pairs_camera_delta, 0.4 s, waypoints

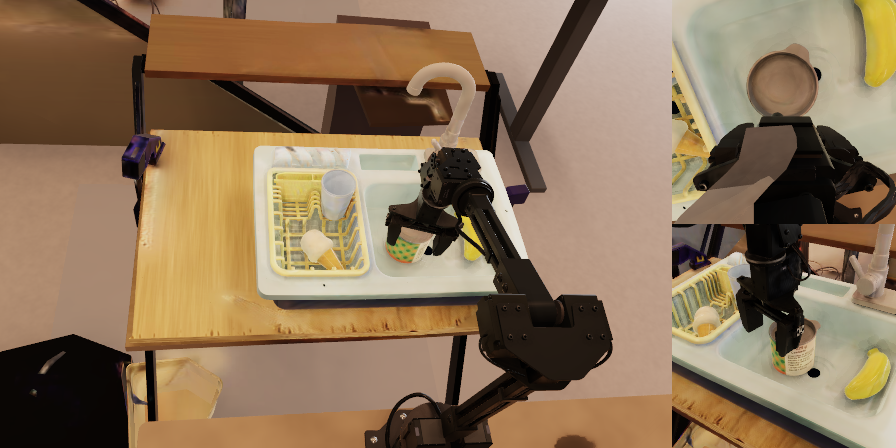R 110 21 849, -16 59 79, 97 23 2, 52. Camera 752, 14 -59 -80

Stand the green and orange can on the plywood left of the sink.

position x=-1 y=+3 z=+7 rotation rx=-0.4 ry=+0.5 rz=-0.5
